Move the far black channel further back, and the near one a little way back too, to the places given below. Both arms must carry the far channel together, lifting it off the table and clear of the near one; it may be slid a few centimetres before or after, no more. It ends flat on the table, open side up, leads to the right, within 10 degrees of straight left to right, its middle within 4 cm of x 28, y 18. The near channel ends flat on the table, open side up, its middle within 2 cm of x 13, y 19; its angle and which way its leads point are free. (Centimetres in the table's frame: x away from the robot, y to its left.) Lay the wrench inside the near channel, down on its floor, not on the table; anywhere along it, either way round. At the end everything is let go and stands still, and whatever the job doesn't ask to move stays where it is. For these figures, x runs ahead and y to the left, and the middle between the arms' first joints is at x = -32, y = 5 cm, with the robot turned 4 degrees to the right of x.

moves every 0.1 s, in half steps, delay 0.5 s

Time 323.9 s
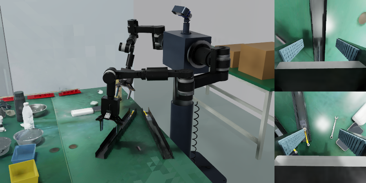C520 R479686724480591463408496540085 L463693618493600502404492527086

hold
hold
hold
R500512500 L499512502
R497522501 L499524502
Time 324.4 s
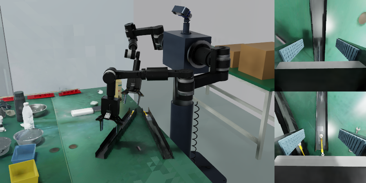C520 R491690712486587452404500528085 L463693618493600502404492527086

R497526501 L499528502
R498528499 L499528502
R500528500 L499528502
R500528500 L500528500
R500528500 L500528500
R502528501 L500528500
R502526501 L502528501
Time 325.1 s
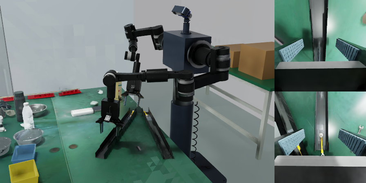C520 R491695713486587453404500528085 L463697618493600502404492527086

R500516500 L502516501
R500514500 L500514500
R500518500 L499518502
R502520501 L499520502
R502518501 L500518500
